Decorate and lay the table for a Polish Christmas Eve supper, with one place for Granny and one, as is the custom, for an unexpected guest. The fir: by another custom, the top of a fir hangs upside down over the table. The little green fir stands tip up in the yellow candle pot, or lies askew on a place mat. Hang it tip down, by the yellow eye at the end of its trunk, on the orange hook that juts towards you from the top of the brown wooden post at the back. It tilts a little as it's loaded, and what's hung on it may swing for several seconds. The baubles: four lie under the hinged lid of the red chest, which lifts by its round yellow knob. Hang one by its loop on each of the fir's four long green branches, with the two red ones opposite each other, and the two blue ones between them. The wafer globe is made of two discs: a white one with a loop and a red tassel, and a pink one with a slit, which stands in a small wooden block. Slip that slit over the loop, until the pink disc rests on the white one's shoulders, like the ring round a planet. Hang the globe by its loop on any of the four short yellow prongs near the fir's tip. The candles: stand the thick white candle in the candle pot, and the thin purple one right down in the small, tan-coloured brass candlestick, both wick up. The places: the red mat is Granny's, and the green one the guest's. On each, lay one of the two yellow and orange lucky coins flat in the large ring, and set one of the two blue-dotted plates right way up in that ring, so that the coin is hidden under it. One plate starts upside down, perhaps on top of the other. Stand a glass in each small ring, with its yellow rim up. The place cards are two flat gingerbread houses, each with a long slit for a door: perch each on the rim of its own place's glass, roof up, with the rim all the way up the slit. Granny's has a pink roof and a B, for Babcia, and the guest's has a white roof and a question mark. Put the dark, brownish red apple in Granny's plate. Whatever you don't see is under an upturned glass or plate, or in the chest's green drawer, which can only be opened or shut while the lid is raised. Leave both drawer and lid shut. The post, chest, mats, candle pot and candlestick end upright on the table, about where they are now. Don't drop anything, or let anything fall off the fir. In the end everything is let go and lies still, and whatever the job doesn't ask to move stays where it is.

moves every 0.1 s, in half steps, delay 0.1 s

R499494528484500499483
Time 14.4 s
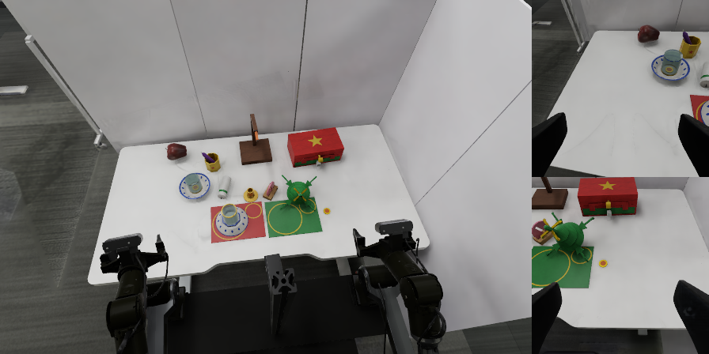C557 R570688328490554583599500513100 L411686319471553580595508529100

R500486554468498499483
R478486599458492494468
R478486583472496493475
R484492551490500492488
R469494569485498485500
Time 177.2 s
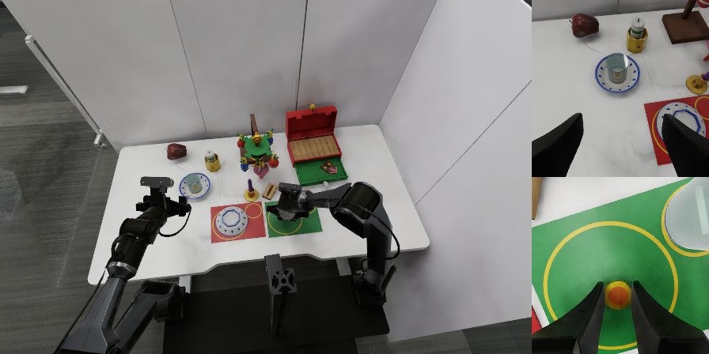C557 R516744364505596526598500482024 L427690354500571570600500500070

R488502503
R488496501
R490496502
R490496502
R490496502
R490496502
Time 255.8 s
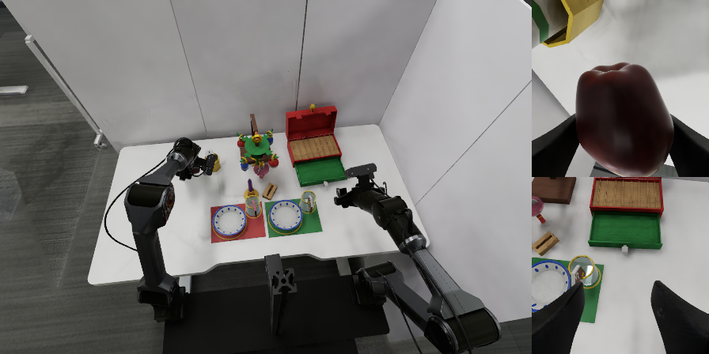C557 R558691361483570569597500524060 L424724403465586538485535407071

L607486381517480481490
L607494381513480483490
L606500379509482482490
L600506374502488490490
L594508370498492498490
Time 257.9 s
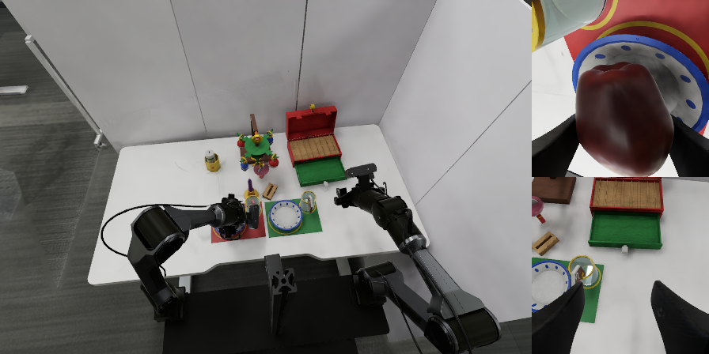C557 R558691361483570569597500524060 L461735359468587538495538408071

L496502496
L496502496
L496502496
L496502498
L496502498
L496502498
L496502498
L496502498
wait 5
L498502498500500500514
L498502498500500500513
L498500498500500500510
L508494506
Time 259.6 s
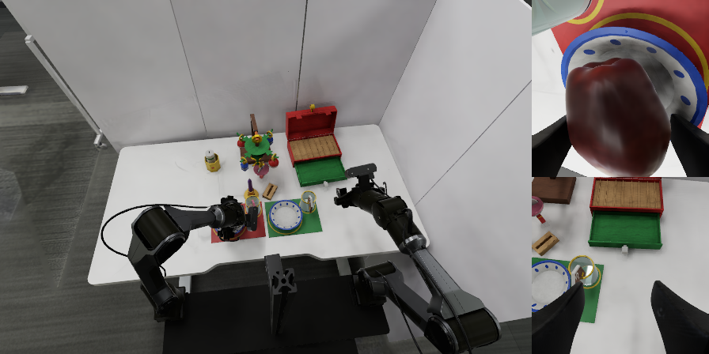C557 R558691361483570569597500524060 L459736357466587537494537407083

L510494508
L510494508
R497518520494502498490 L514478501
R494534542486502497490 L520460493
R491570572476504495475 L521438485502498496500
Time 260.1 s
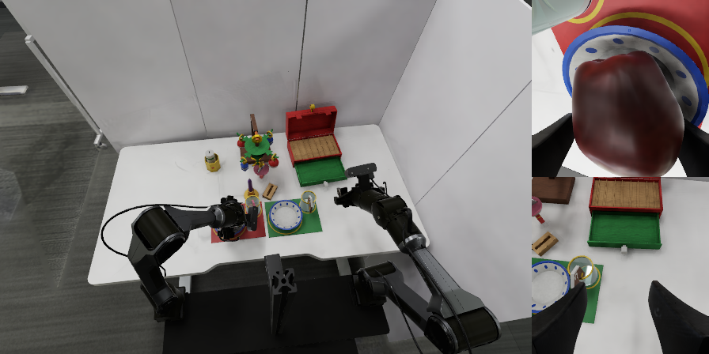C557 R558693364484572568597500522051 L460735357466587537495537407083

R486598593470504495479 L523420481504496492500
R488624594468506495472 L493402486511476472500
R492636588468506495481 L462392492520458453500
R497644572470506495485 L442396497525444441500
R499650560472506495493 L430408497527436437500
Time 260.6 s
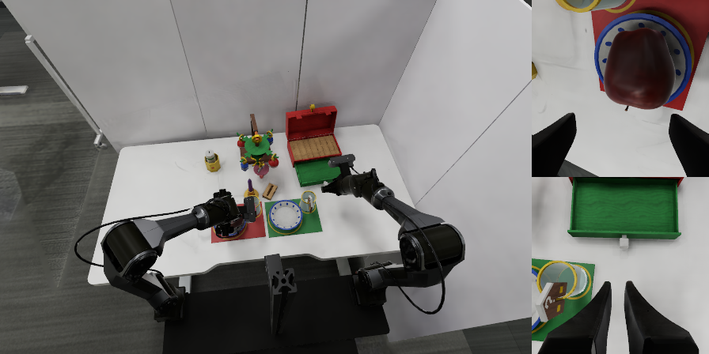C557 R555719381490588547598500521007 L456716355476589538522543413083

R502642548476506495500 L436420499529436435500
R502634542478506497500 L444426503531436433500
R500588550488504497500 L450428510533436433500
R495546560 L451430512535436436500
R491514578 L449434512537436436500
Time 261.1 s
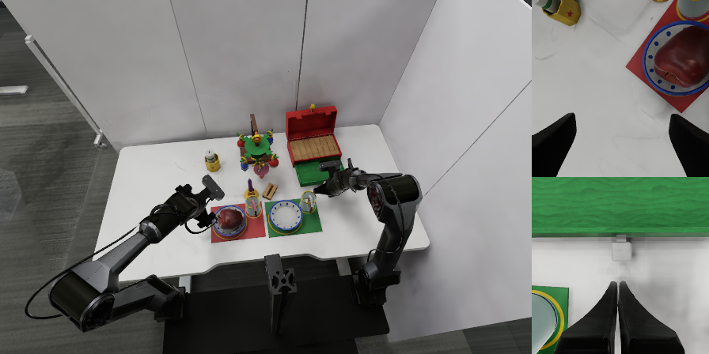C557 R554742391493594535598500518003 L442701355493587548575536445083

R488504588 L445436512537436438500
R488502590 L444444505537436440500
R490504588 L442448499539438442500
R491506578 L454462496532452455500
R493506566 L466472494526464467500
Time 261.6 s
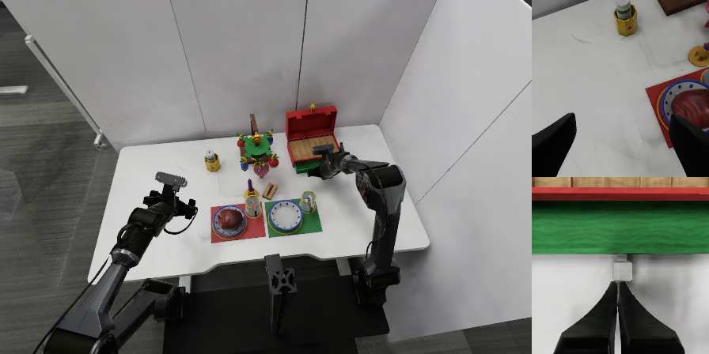C557 R551742411494593537598499518003 L429693354499576565599508492083

R496508544 L484480499517482483500
R499508526 L494484502512492491500
R502508508 L500484506510498496500
R504506504 L500486506510500498500
R504504504 L500484506510500498500
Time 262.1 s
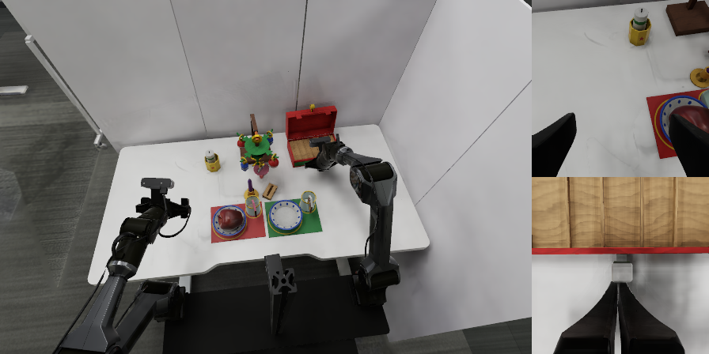C557 R550742417494594534598499518003 L427692353500574568600500500083

R504502504 L500484506510500500500
R504502504 L502488506508500500500
R502502504 L500492504
R502502504
R502502504
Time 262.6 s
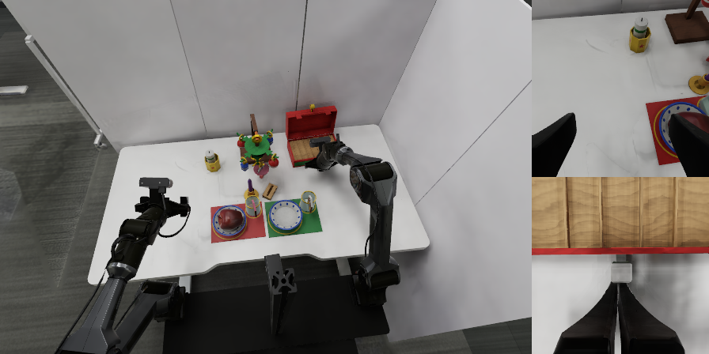C557 R550743417494594534598500518003 L427690354500571570600500501083

R502500504
hold
hold
hold
hold
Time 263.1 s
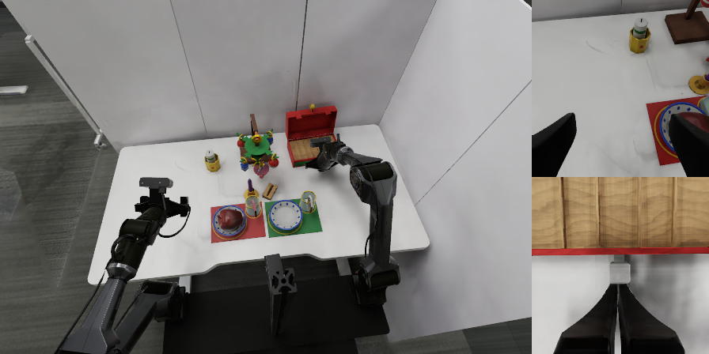C557 R550743417494594534598500518003 L427690354500571570600500500083

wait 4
R503486488
R503472474
R505444476506504504500
R505426480508508506500
R503410516516512509508
R498400550522516511508
R489396576526512509517
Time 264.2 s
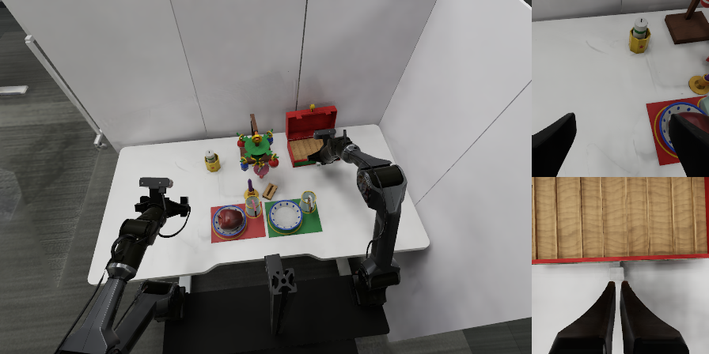C557 R551726422492588547599502513010 L427690354500571570600500500083

R482392585530506505513
R476400591530496499518
R472416593530490495513
R472426589526488495507
R474428583524490495500
